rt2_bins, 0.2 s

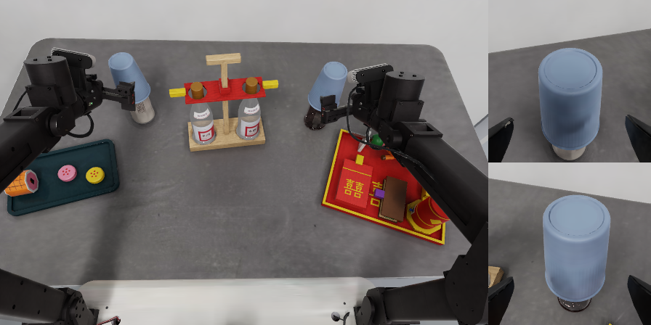R 462 -259 192, 81 26 -53, 29 -96 -3, 92. L 485 265 199, 83 -21 -51, -24 -97 1, 91. Camera -2 -12 747, 46 -3 -89, -1 -100 3

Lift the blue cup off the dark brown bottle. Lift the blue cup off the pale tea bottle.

0 128 128 128 128 127 128 1 128 128 128 128 128 128 0
